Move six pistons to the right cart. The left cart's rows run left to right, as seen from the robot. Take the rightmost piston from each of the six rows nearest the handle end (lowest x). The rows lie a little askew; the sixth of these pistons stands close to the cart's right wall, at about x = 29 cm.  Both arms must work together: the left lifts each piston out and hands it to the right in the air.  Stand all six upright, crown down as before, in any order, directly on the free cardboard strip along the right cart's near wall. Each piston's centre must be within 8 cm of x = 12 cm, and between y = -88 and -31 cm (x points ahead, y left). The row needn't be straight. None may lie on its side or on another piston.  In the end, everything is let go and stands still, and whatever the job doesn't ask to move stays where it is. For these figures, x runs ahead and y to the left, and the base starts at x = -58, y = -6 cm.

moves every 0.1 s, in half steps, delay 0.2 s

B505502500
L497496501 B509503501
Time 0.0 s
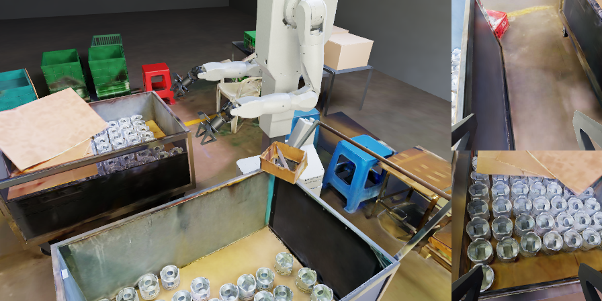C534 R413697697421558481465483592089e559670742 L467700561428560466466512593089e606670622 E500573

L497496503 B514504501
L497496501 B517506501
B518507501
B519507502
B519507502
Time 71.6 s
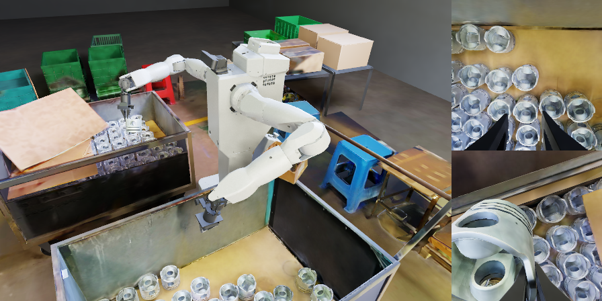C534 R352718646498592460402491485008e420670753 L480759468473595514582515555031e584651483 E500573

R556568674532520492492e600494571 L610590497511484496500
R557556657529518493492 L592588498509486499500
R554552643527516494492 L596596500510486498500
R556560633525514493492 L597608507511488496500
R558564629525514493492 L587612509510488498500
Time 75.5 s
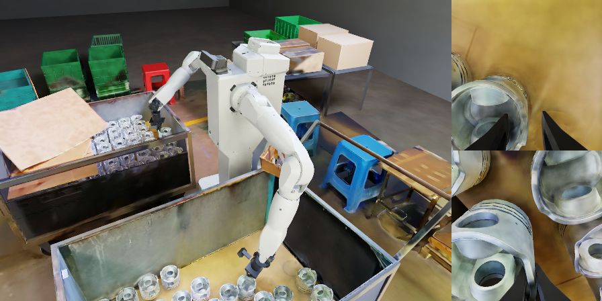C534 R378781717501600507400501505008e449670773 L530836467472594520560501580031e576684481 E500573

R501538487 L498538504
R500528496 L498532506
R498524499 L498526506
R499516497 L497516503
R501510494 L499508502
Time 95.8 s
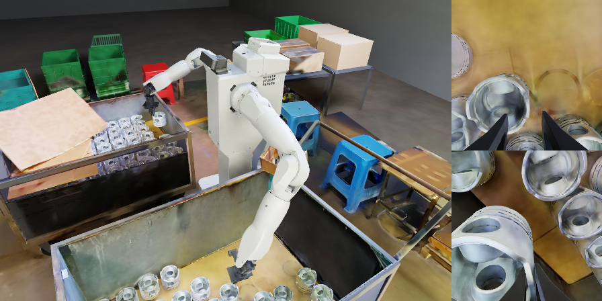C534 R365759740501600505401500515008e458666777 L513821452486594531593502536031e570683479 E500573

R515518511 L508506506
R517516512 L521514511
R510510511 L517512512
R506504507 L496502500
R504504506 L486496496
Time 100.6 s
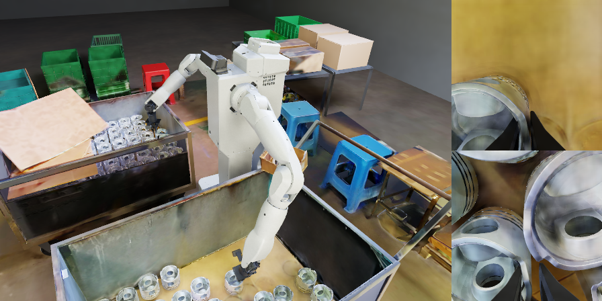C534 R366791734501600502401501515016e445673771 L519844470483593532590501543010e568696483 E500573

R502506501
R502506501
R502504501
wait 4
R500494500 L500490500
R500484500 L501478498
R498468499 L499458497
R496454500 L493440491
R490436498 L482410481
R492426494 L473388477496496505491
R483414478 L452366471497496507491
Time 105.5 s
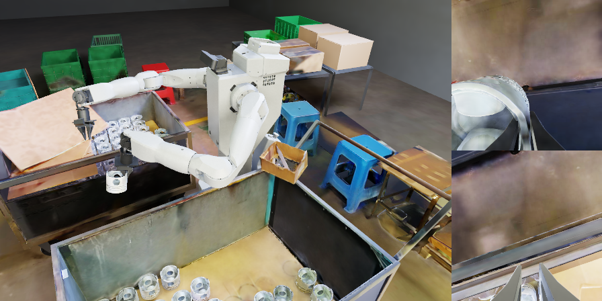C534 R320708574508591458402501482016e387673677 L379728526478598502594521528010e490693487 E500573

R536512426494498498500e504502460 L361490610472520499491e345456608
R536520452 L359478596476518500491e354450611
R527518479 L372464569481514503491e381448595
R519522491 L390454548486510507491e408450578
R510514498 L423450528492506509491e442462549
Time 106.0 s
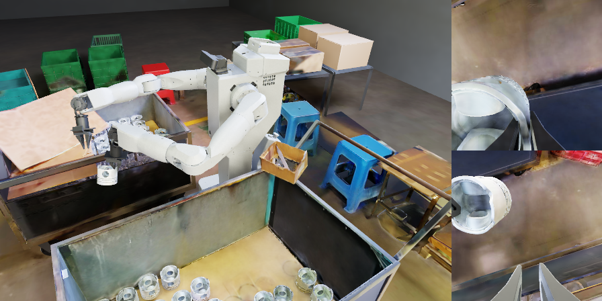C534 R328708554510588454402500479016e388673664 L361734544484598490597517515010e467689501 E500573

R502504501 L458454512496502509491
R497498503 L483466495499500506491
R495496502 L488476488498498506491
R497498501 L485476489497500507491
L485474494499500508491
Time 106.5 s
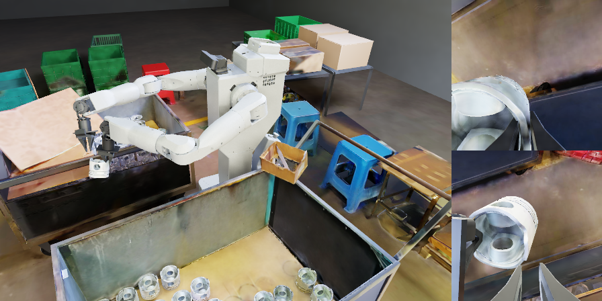C534 R329711554510588454402500480016e388675665 L350731551483598487598518510010e456684511 E500573

L486476496499500506491
L490482498
L496494500
hold
L500504500
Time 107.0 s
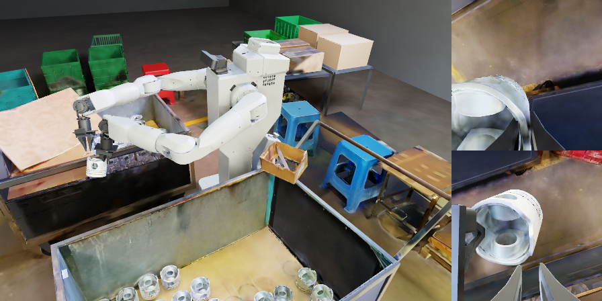C534 R329711554510588454402500480016e388675665 L349728549481597486597521511010e456683510 E500573

L499504502
L500504500
L500504500
L500504500
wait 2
R500502500500498500519
R500502500500498500519
R500502500500500500512
hold
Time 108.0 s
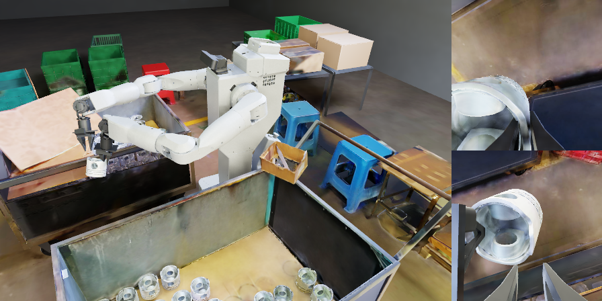C534 R329710554510588454402500480028e388675665 L349728549481597486597521511010e456683510 E500573

R503504499
R500504500
R502508490498498499500
R508510477499496497500
R508522471
R515532461500496496500
R514542462
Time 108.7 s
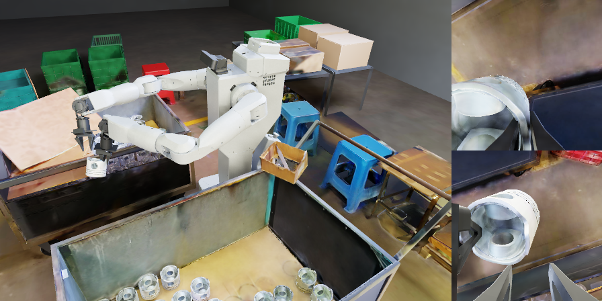C534 R328711553510588453402500480034e389675664 L349728549481597486597521511010e456683510 E500573

R507548468
R503544477
R501538483
R500522489
R501510494
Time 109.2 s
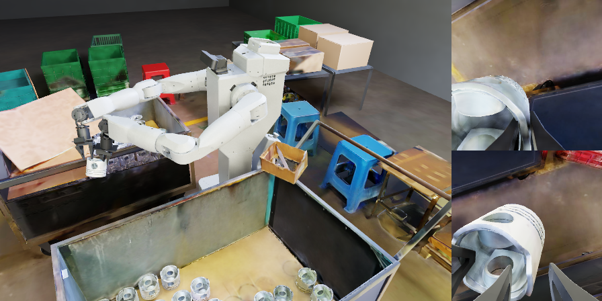C534 R330719546513587453402502478034e390678656 L349728549481597486597521511010e456683510 E500573

R502504496
R501504498
R501504498
R501504498
hold
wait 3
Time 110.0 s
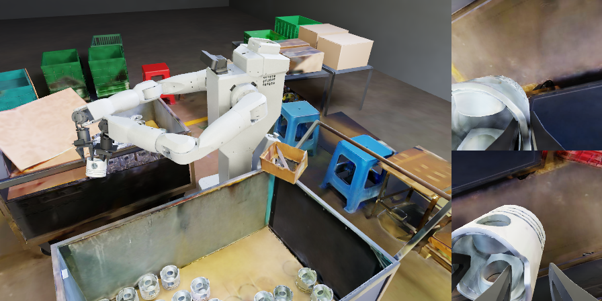C534 R330720545513587453402503478034e391679655 L349728549481597486597521511010e456683510 E500573

hold
R500502500500500500465
R500502500500500500465
R500502500500500500478
R502502501500498500487
R501502503500500500487
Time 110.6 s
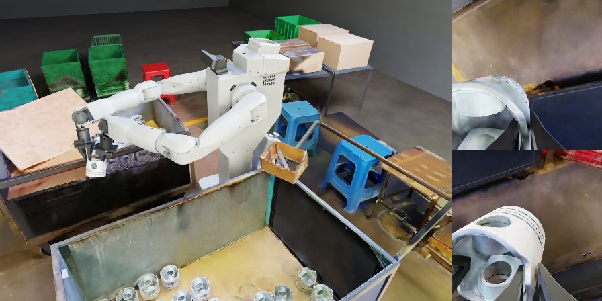C534 R330720544512587453402502479014e391679655 L348728549481597486597521511010e456683510 E500573

R501502503500500500487
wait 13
L500502500500500500522
L500504500500500500522
R500502500501500498488 L501504498500498500519
R498488495496502498492 L503518493
R496486494496500500492 L507518494502494496500
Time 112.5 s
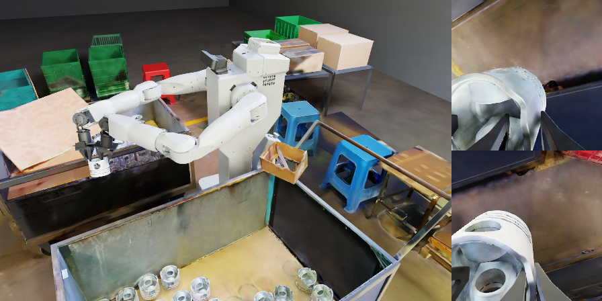C534 R330723546512588455402502478008e391680655 L348725551479597486597523507030e456682510 E500573

R501486492497500501492 L509522495502494496500
R500490496 L510520498
R499494497 L511506500500498500500
L514496502500500504500
L521474507500502511500
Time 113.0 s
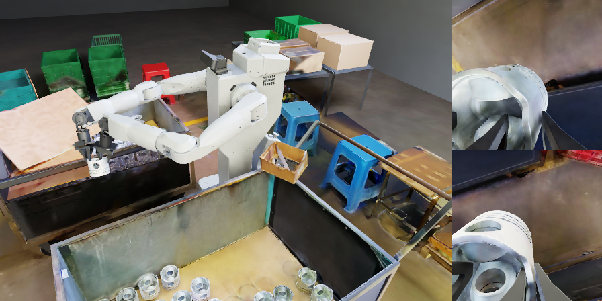C534 R330722545512588454402502478008e391679655 L348725549478596485597524510031e457682510 E500573

R500504500 L527456509499502513500
R500504500 L533430503500500511500e526458461
R500504500 L535412500499500508500e526442461
R482504501 L551426459502504510500
R465504505 L563460420505506513500
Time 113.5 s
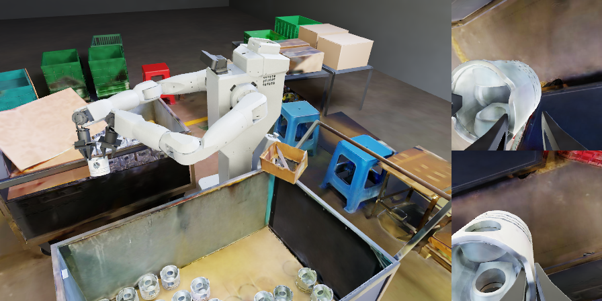C534 R331721544514588454403503477008e391679655 L353717550470594484595531509031e462679503 E500573

R459492530498500504492 L575514382506506511500e619524410
R462480553 L583550363508504508500e634538412
R478472577496496500492 L584550364508504508500e639540420
R482476577 L562532407507502505500e599528447
R486478592497500503492 L563534403507502505500e604528451
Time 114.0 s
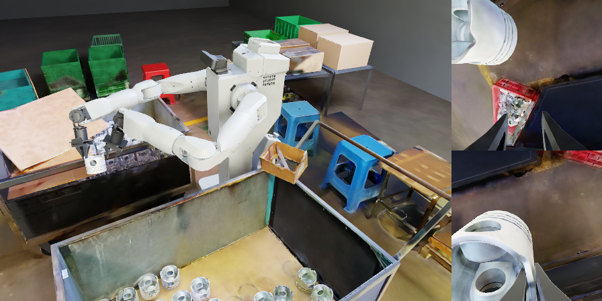C534 R325720549512587453403500476008e390678656 L365710534461592489592539505031e479677489 E500573

R493488571 L541526439
R506486577497496503492 L547528435504500502500
R506490566 L532524466
R516486579497496501492e500494596 L548530444504502500500
R508490573e502492581 L532520455
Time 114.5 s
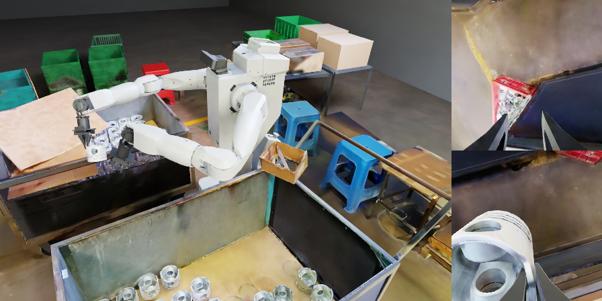C534 R322714566509587451403497476008e388677675 L376714516457590493590544505031e498681480 E500573

R506486592498500504492 L548524434505498498500
R502486575 L536518457
R510486589498498504492 L549524443
R509492571 L533518458
R516496583498496504492 L552522444503496497500
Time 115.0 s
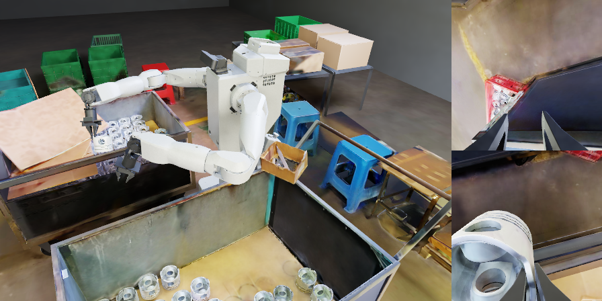C534 R325711584508586450404494474008e389676695 L385718504457590496590543506031e512681476 E500573

R510498568 L538516462503496497500
R515498587499498502492 L555522443505496493500
R507500570 L539516460
R511502590499498502492 L558522447505494493500e554506495
R507504570 L541516465502494494500e538508497
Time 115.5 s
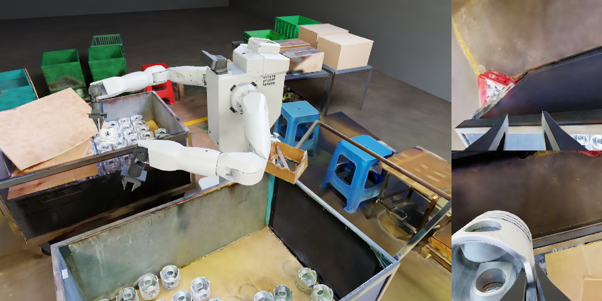C534 R328709601508586449404492472008e393675711 L394721493459591498591541509031e523680474 E500573

R513508591499498502492 L561528450504492491500
R508508567 L545526467503496493500
R511520592501496503492 L563530455505492489500
R509530621505496504492 L583536440506490485500
R513546643507496503492 L601550437509486484500
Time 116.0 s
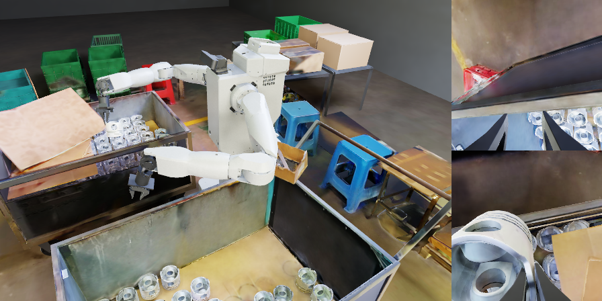C534 R330709619507586449405490470008e400674727 L405723482463593498592537514031e534680473 E500573

R506560657510498502492 L612562433510484482500
R502570653512500503492 L609574445512484483500
R506574644513498501492 L604578456513486486500
R511572636513496499492 L599588467514486488500
R511570636515496500492 L598594475514488488500
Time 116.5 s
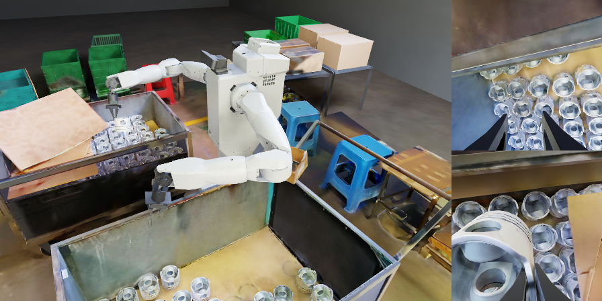C534 R332720651506589455407489465008e412674744 L428735469474596503593525527031e550676473 E500573

R514564639515498500492 L595598478514488488500
R517560642517498501492 L590600482513488490500
R523550654518500499492 L586604487514488493500
R528542653518500499492 L584608493514490493500
R532534653518500499492 L579612495514490493500
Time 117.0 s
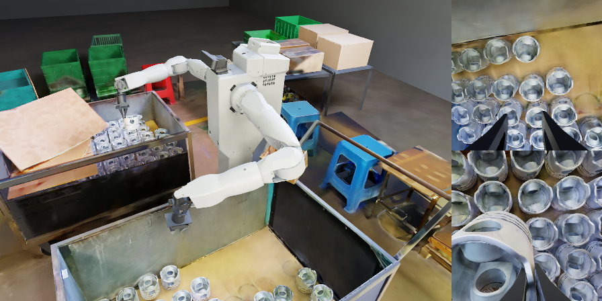C534 R335734682506594467409492460008e424673756 L449757463479597512591515538031e562675475 E500573

R534530654519500502492 L573612497513490495500
R539528652517500501492 L568614499513492495500
R543526653517500501492 L567618501513494495500
R545532654518500499492 L558622503512494497500
R545536652520500500492 L553624510512494497500
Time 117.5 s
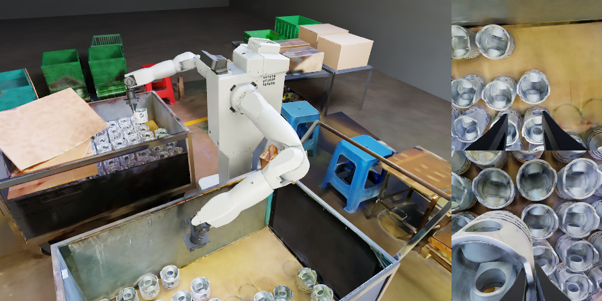C534 R342740716505598479410496457008e438670767 L466783461481596521588507547031e566677477 E500573

R547552640517500501492 L542620509511494496500
R547564633515500500492 L535618511508496497500e480568511
R543576603512502498492 L521602511e482568512
R537580577510502498492 L518600510504498500500e481568514
R524566541507500499492 L526600511e481564514
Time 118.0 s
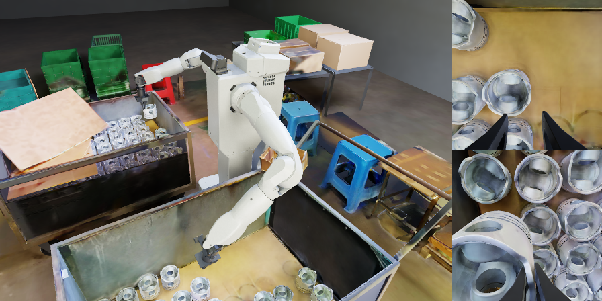C534 R351749746503599490410499456008e451667774 L476807460482595527586502551031e562686477 E500573

R517550521 L528590516504500495500e482554512
R510528511 L517552522504502495500
R507516509 L500514511
R506510511 L491496496
R507508514
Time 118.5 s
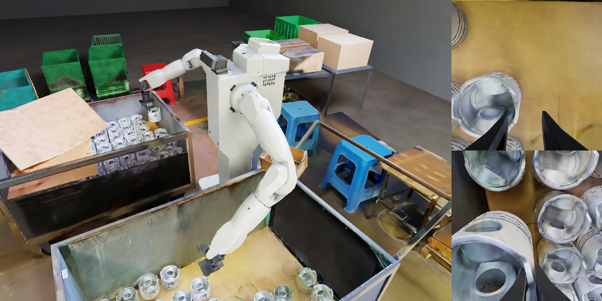C534 R354760753503600492410499456008e453667775 L479823463483594529586500551031e559695479 E500573

R508508517
R509508515 L501502503
R508508512 L501502503
R507506509
R504504506
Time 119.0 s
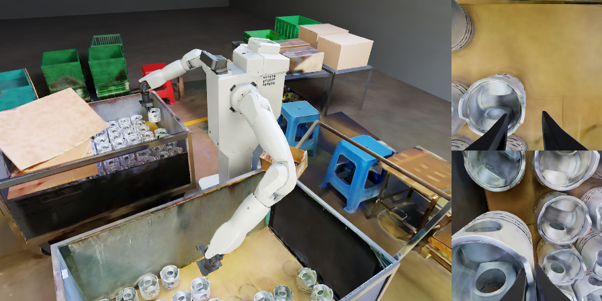C534 R354760753503600493410500456008e452667775 L478822462482594529586501552031e558695479 E500573

R503504503
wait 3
R502512494501498498492 L501510498
R505522489502498496492 L501516498500504500500
R506536487 L498528499502506501500
R503544488 L496540498502508501500
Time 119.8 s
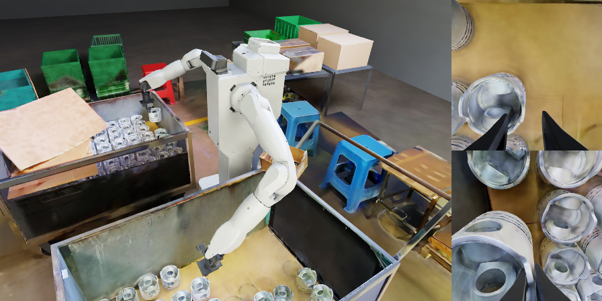C534 R355761754505600494410501456008e452667775 L478822461482594528586501551031e558696479 E500573

R498552490 L495554502502508501500
R497556492 L497562503502508501500
R498574488 L496558505
R501588487 L499550508
R505586483 L499542508
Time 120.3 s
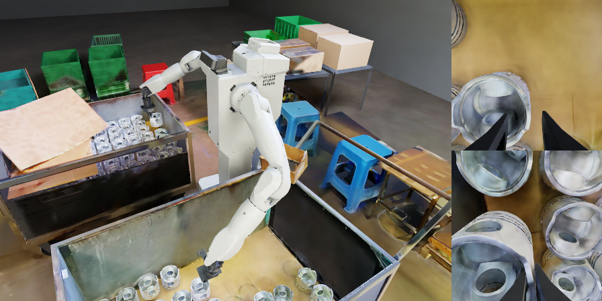C534 R356772752505600494411502455008e449669773 L477831459483594530589501546031e553702481 E500573

R508574475 L498538504
R501550477 L501538503
R497536488 L500538504
R496528498 L499534508
R499526502 L499528508
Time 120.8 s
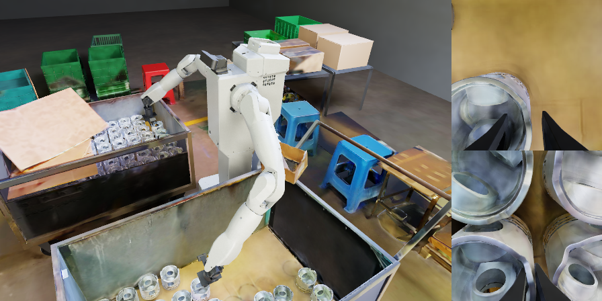C534 R357788749506600494411503455008e443674770 L477840459483594530589501546031e549709483 E500573

R501518498 L498516506
R500510496 L498508504
R498504495 L501504503
R498504495 L501504503
R498502495 L499504502
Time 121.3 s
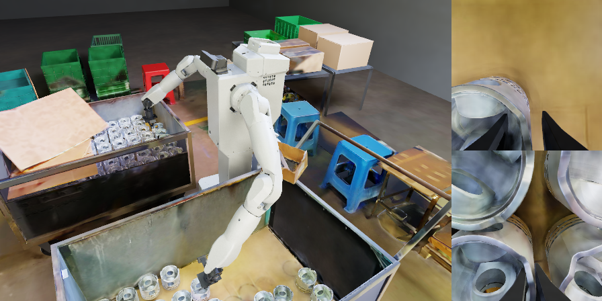C534 R357792749506600495411503455008e442675769 L477844460483594530589501546031e547712485 E500573

R497502497 L501506503
R499504497 L501504503
R499502497 L502504501
hold
L499504502
hold
R500502500500500500514 L500502500500500500469
R500502500500500500508 L500502500500500500469
R498502499500500500506 L500504500500500500482
R503510499 L500504500500500500492
R506512501 L500504500500500500492
R504508500 L499502502500500500492
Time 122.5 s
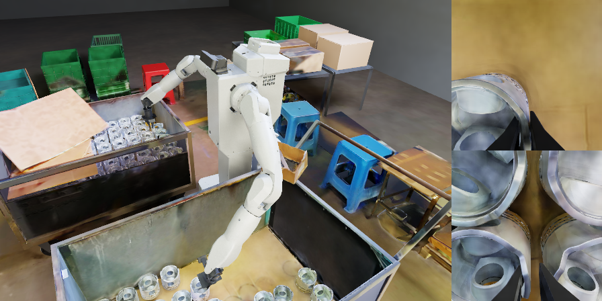C534 R356790749505600495411503455016e442675769 L477844460483594530589501546009e547712485 E500573

R504506502
R502506501
R502506501
R502504501
hold
hold
